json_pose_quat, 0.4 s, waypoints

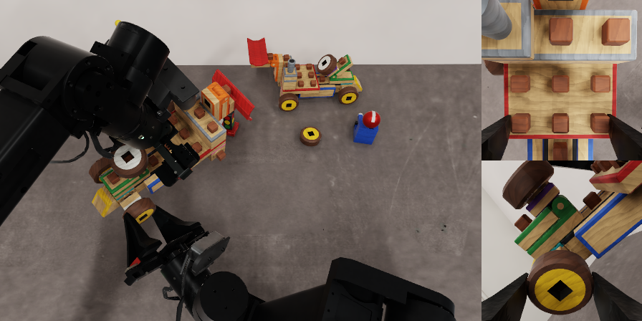R 286 136 197, 76 61 22, 59 -51 -63, 51. L 375 96 262, 41 -19 -89, -75 -62 -21, 77. Camera 19 -5 714, 58 -3 -81, -4 -100 0
{"right": {"position": [0.286, 0.136, 0.197], "rotation": [0.496, -0.624, 0.006, -0.604], "gripper": 0.051}, "left": {"position": [0.375, 0.096, 0.262], "rotation": [0.007, -0.871, 0.433, -0.230], "gripper": 0.077}}

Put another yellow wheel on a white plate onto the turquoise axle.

{"right": {"position": [0.290, 0.137, 0.199], "rotation": [0.495, -0.625, 0.005, -0.603], "gripper": 0.039}, "left": {"position": [0.369, 0.090, 0.260], "rotation": [-0.010, -0.873, 0.434, -0.222], "gripper": 0.064}}
